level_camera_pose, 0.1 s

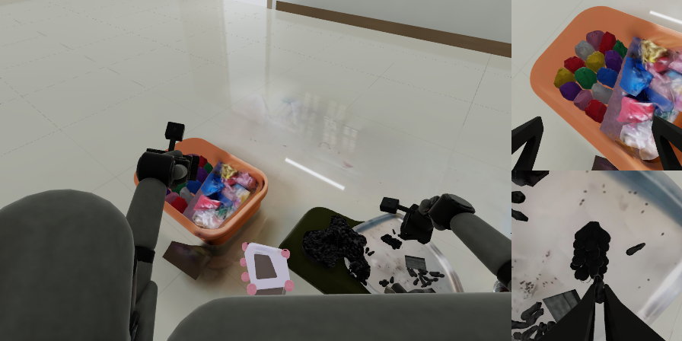R 447 686 392, -5 100 8, 58 -4 82, 7. L -233 510 526, -14 66 74, 98 22 -1, 89. Base. Camera 871, 0 72 70, 100 0 0
R612671348495600508558496582007 L442628382486566574598522499089 B500500500

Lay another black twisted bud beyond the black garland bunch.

R615673348495599509569497573002
